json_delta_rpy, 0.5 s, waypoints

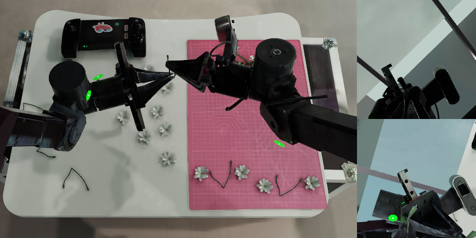R 380 -6 253, 33 94 -11, 27 -21 -94, 1. L 385 1 207, 30 -95 -2, 70 21 68, 3. Camera 0 -4 845, 42 -2 -91, -2 -100 1

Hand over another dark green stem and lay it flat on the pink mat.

{"right": {"position": {"x": 1.0, "y": -1.1, "z": -0.2}, "rotation": {"roll": -0.1, "pitch": 0.0, "yaw": -0.3}, "grip": 0.00}, "left": {"position": {"x": -1.0, "y": -0.5, "z": -0.1}, "rotation": {"roll": -0.2, "pitch": 0.0, "yaw": -0.4}, "grip": 0.19}}
